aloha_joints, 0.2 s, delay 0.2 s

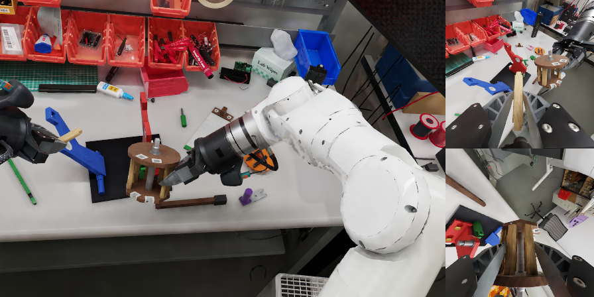R joints 56 -74 -81 -87 -55 -17 -74, 401 -17 199, -19 73 -65, -81 25 53, 46. L joints 75 52 -81 -117 -120 32 -38, 398 186 269, 44 -53 -73, -65 -74 15, 14. Camera -15 -8 858, 60 -15 -79, 0 -98 18
[1.311, 0.904, -1.421, -2.035, -2.090, 0.552, -0.670, 0.17, 0.973, -1.296, -1.415, -1.524, -0.960, -0.290, -1.287, 0.55]

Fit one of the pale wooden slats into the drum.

[1.311, 0.904, -1.421, -2.035, -2.090, 0.552, -0.669, 0.00, 0.760, -1.200, -1.292, -1.483, -0.817, -0.321, -1.292, 0.00]
